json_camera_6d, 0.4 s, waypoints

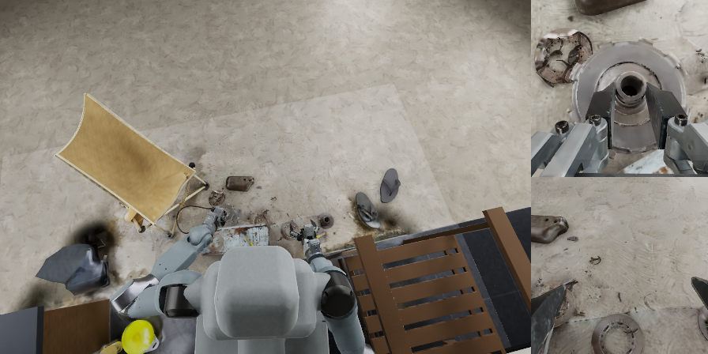R 173 219 1367, -17 -53 83, 98 -17 9, 101. L -226 194 1497, 20 -24 95, 93 36 -11, 24. Camera 1612, 0 -31 -95
{"right": {"position": [0.173, 0.219, 1.367], "rotation": [-0.092, -0.829, -0.552, 0.981, -0.171, 0.094], "gripper": 0.101}, "left": {"position": [-0.226, 0.194, 1.497], "rotation": [0.315, -0.901, -0.297, 0.927, 0.360, -0.108], "gripper": 0.024}}

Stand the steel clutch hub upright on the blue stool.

{"right": {"position": [0.173, 0.219, 1.367], "rotation": [-0.092, -0.829, -0.552, 0.981, -0.171, 0.094], "gripper": 0.101}, "left": {"position": [-0.181, 0.303, 1.462], "rotation": [0.571, -0.741, -0.353, 0.718, 0.659, -0.225], "gripper": 0.010}}
